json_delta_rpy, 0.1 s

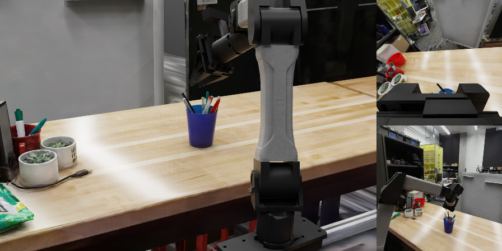R 465 -124 165, 77 33 -54, 19 -94 -29, 29. Camera -572 520 490, 81 -48 -34, -51 -86 2

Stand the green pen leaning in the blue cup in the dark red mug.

{"arm": {"position": {"x": -1.6, "y": -7.1, "z": -1.8}, "rotation": {"roll": -0.1, "pitch": 0.0, "yaw": 0.2}}}
